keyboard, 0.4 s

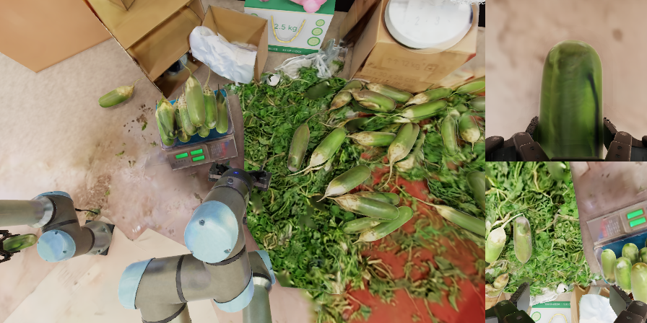R -45 600 98, 9 88 48, -98 0 18, 87. L -1132 995 -187, 0 100 0, 29 0 -96, 69. Camera 1029, -8 98 18, 100 8 0

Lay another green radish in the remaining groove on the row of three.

L> r5 x23
